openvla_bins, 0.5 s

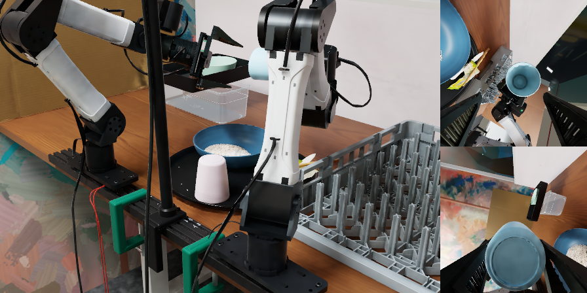R 132 -179 1178, -42 -45 79, 14 83 54, 66. L 27 -190 1202, 96 25 9, 26 -97 -3, 94. Camera 546, -1 -92 -40

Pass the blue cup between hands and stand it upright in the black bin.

128 128 128 128 129 128 109 128 128 128 128 128 128 254
